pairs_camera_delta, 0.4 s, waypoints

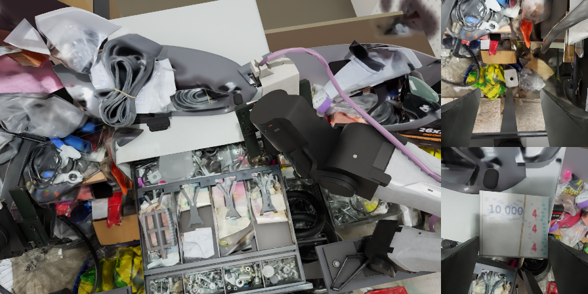R 88 -45 642, -25 -48 84, 93 -37 6, 77. L -326 117 582, -7 -43 90, 98 -19 -1, 68. Camera 1916, -4 -37 -93

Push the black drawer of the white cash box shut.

R: position x=+0 y=+1 z=+1 rotation rx=-0.2 ry=+0.1 rz=-0.4 grip=+10 | L: position x=+0 y=+0 z=+0 rotation rx=+0.0 ry=+0.0 rz=+0.1 grip=+1
